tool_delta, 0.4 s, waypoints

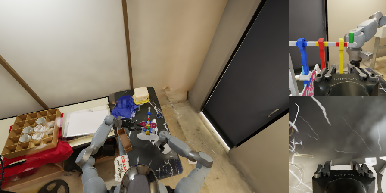R 156 1371 476, -9 100 -4, -58 -2 82, 51. L -23 1099 583, 96 27 -7, -7 -1 -100, 31. Camera 1398, 1 75 66, 100 -1 0

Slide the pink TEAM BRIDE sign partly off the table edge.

R503504507502500495499 L498500499500499500501
